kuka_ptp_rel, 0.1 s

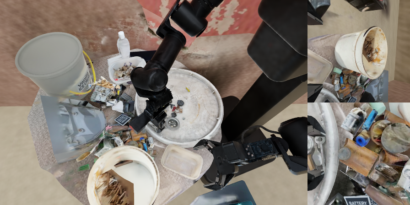R joints -37 -5 52 -57 -71 69 -44, 405 -42 27, 11 -3 -99, 41 -91 7, 68. L joints 35 12 0 -137 11 46 -2, 350 210 179, 79 -17 -59, -18 -98 4, 107. Camera 518 268 780, -18 -48 -86, -94 35 0

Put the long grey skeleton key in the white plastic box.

R: PTP_REL {A1 -0.37, A2 -0.46, A3 1.12, A4 -0.18, A5 -1.32, A6 -0.51, A7 -0.41}
R: GRIP(60.8)
